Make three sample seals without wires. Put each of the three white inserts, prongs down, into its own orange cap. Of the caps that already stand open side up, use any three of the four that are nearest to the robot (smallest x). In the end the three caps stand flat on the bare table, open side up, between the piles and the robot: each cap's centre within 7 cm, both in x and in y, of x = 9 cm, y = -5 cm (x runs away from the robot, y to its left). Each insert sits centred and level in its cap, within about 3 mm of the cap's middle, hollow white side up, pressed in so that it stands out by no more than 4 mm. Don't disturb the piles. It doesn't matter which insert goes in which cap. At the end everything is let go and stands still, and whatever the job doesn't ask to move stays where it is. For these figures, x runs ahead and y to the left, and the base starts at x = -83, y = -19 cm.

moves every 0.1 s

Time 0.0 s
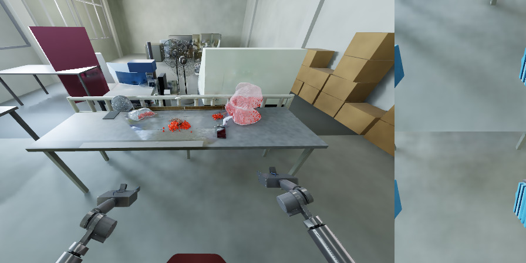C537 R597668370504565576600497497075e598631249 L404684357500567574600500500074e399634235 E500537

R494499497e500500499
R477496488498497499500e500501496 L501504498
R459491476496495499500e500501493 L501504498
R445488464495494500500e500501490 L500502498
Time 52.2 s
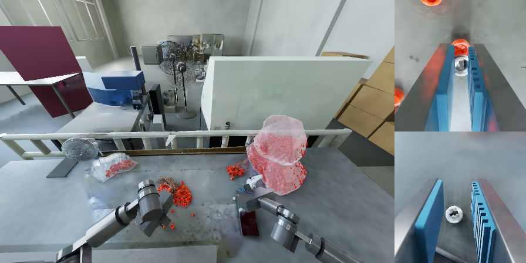C538 R559678344477571567594500533018e618626243 L462678304500600501449501414008e416626267 E500537

R500503500 L501503499
R500504500 L501503499
R500503500 L501502500e505502496
L501502500e505502496
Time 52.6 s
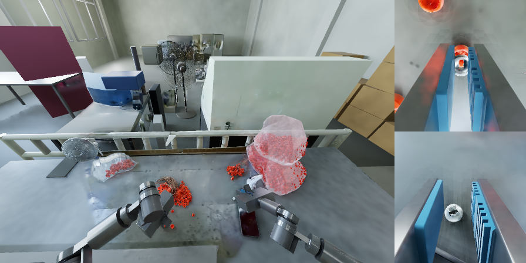C538 R559679344477571567594500533018e618627243 L463679304500600501449501414008e417627266 E500537

L501503499
L500502500
hold
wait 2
L501502500
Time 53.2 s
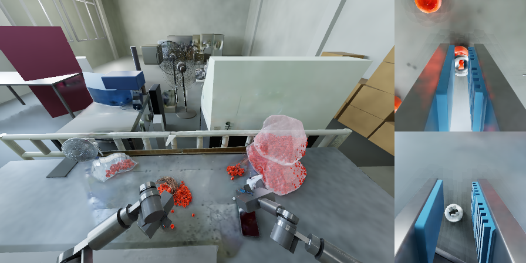C538 R559679344477571567594500533018e618627243 L463679303500600501449501414008e418627265 E500537

L501504501
L500504501
L500504500
L500503500
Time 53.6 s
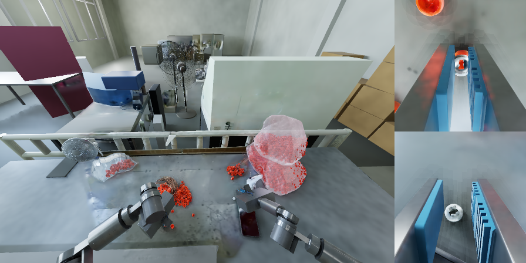C538 R559679344477571567594500533018e618627243 L463681304500600501449501414008e418627265 E500537

L500502500
L500500500
hold
hold
hold
hold
L500499500
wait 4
R499502500 L500499500
R499504499 L500498500
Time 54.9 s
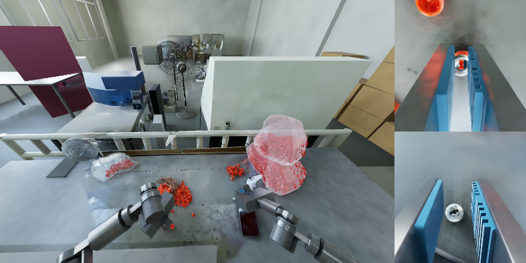C538 R559680344477571567594500533018e618627243 L463681304500600501449501414008e418627265 E500537

R499503499
R499503499 L500499500500500500514
R499503500 L500499500500500500514
R500503500 L500500500500500500505
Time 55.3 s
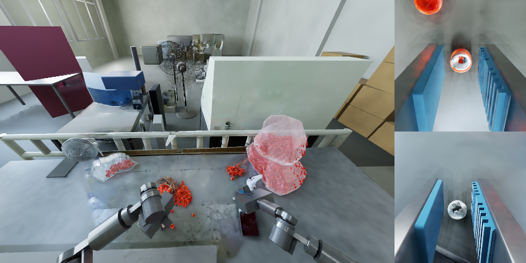C538 R558681343477571567594500533018e617627242 L463680304500600501449501414021e418627265 E500537

R500503500
R500504500
R500503500
R500502500
